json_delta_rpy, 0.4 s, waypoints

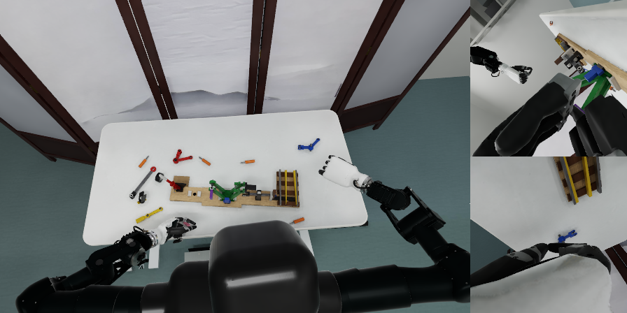R 391 -347 220, 35 -2 -94, 49 86 17, 0, tips -17 148 181, -14 172 188, -25 143 149, -46 148 144, -68 151 138. L 261 146 114, 24 -97 -5, 65 19 -73, 18, tips 45 121 189, 45 180 195, 49 130 149, 69 135 140, 89 138 130. Camera -7 12 1143, 47 -3 -88, -7 -100 0

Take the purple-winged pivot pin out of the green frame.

{"right": {"position": {"x": -0.1, "y": 0.1, "z": -0.1}, "rotation": {"roll": 0.1, "pitch": 0.1, "yaw": -0.1}, "thumb": {"thumb_x": 0.0, "thumb_y": -0.7, "thumb_z": 0.4}, "index": {"index_x": 0.0, "index_y": -0.6, "index_z": -0.1}, "middle": {"middle_x": 0.0, "middle_y": 0.0, "middle_z": -0.1}}, "left": {"position": {"x": 7.4, "y": -3.8, "z": 6.4}, "rotation": {"roll": -12.3, "pitch": 16.7, "yaw": 15.1}, "grip": 0.16, "thumb": {"thumb_x": 0.0, "thumb_y": 0.5, "thumb_z": -0.1}, "index": {"index_x": -0.1, "index_y": 0.4, "index_z": 0.0}}}
